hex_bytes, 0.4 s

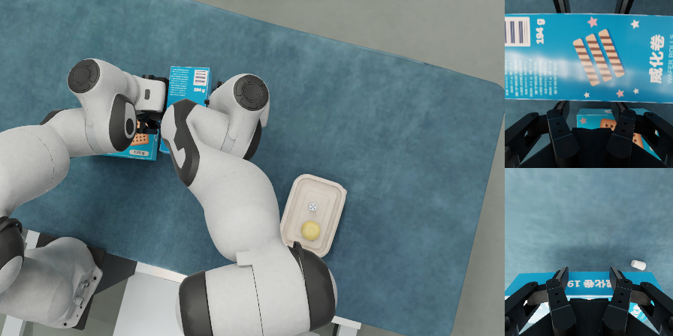R -107 1300 229, -30 95 3, -12 0 -99, 57. L -229 1311 243, 28 96 -3, -9 0 -100, 58. Camera 1400, -1 100 8, 100 1 0

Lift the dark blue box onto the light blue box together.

5518C28B57FB80081E54E5688C170A8067FD82E4FA
